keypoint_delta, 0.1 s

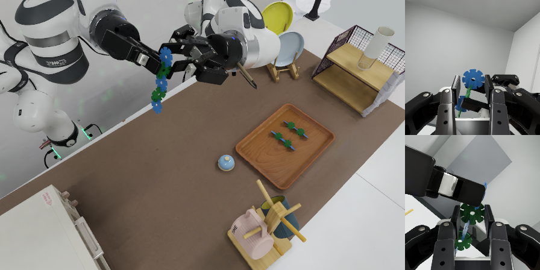R -74 319 351, 69 -6 -72, -54 -72 -45, 32. L -54 303 361, -66 -43 -62, -57 -25 78, 38. Camera 957, 0 83 55, 100 1 0

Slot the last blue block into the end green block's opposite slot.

R500502499483477486517523515 L498500500499499503505501497
